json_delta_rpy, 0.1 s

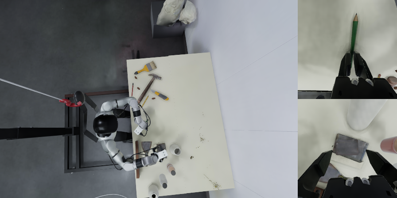R 368 -246 67, 46 15 -87, 31 -95 0, 81. L 250 -18 12, 0 -1 -100, -68 74 0, 7. Camera 283 -45 1360, 3 18 -98, 99 -11 1

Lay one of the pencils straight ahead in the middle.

{"right": {"grip": 1.00}, "left": {"position": {"x": 1.2, "y": 0.5, "z": 7.6}, "grip": 0.00}}
